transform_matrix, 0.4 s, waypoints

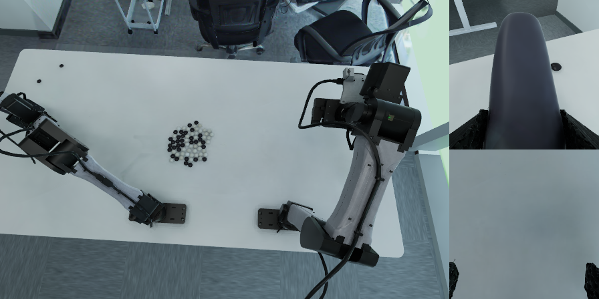R 274 -282 326, 50 -3 -86, -4 -100 1, 94. L 345 809 72, 34 85 -41, 93 -37 -1, 52. Camera -28 -6 886, 31 1 -95, 6 -100 1
right matrix: 0.863 -0.036 0.504 0.274 -0.024 -0.999 -0.031 -0.282 0.505 0.015 -0.863 0.326; gripper: 0.094
left matrix: 0.158 0.927 0.340 0.345 0.373 -0.375 0.849 0.809 0.914 -0.007 -0.405 0.072; gripper: 0.052

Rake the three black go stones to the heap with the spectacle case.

left matrix: 0.239 0.824 0.513 0.355 0.333 -0.566 0.754 0.850 0.912 -0.010 -0.410 0.049; gripper: 0.050
